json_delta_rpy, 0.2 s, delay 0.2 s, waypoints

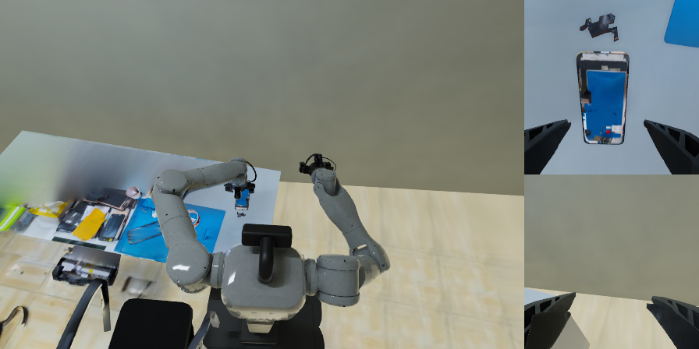R 578 -199 227, 82 8 -57, 9 -100 0, 79. L 494 136 69, 17 0 -99, 1 100 0, 78. Camera -191 7 1265, 55 2 -83, 6 -100 2

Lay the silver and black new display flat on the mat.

{"right": {"position": {"x": -0.3, "y": -0.3, "z": 0.9}}, "left": {"position": {"x": 2.2, "y": -2.4, "z": -5.1}, "rotation": {"roll": 0.0, "pitch": -0.1, "yaw": -0.6}, "grip": 1.00}}
